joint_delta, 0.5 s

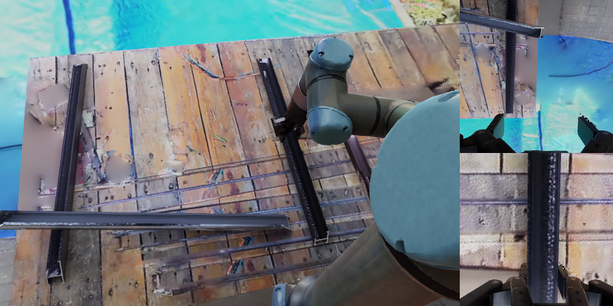R joints 73 -78 126 -139 -90 -16, 469 -306 24, 0 0 -100, 0 100 0, 38. L joints 71 -126 113 -104 -81 -15, 379 361 409, 47 2 -88, 0 100 2, 87. Camera 92 25 766, 42 -19 -89, -21 -97 11

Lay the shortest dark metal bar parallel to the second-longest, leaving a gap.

R499508504489500499469
